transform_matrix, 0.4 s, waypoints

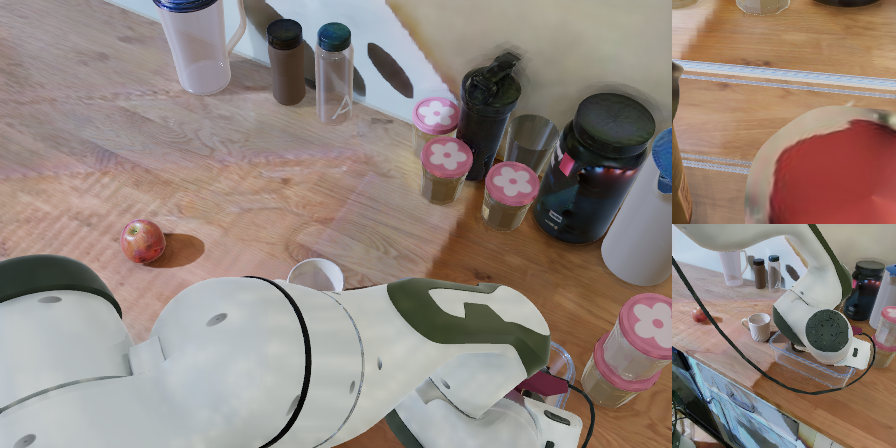R 459 -266 28, 65 8 -75, 13 -99 0, 78. Camera 41 -239 882, 52 28 -81, 48 -88 0
matrix: 0.748 0.125 0.651 0.459 0.095 -0.992 0.081 -0.266 0.656 0.001 -0.755 0.028; gripper: 0.078

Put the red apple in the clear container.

matrix: 0.757 0.147 0.637 0.389 0.113 -0.989 0.095 -0.264 0.644 0.000 -0.765 0.084; gripper: 0.080
